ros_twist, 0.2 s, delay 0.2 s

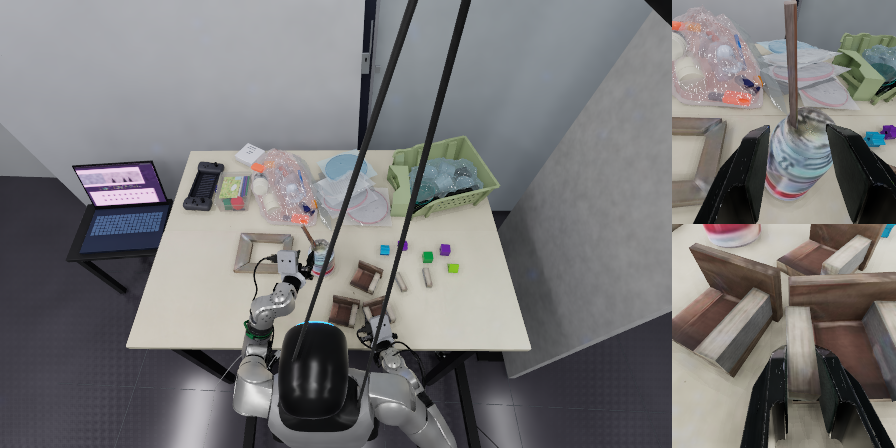R 229 -125 25, 86 28 -44, 30 -95 -1, 17. L 367 60 179, 93 -25 -26, -19 -95 23, 37. Camera -97 -40 1034, 55 1 -84, 0 -100 -1

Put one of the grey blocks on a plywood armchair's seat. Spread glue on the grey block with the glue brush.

right_twist: {linear: {x: 0.004, y: 0.000, z: 0.009}, angular: {x: 0.03, y: -0.07, z: 0.03}}
right_gripper: {position: 0.033}
left_twist: {linear: {x: -0.017, y: -0.012, z: -0.004}, angular: {x: 0.05, y: 0.00, z: -0.09}}
left_gripper: {position: 0.038}
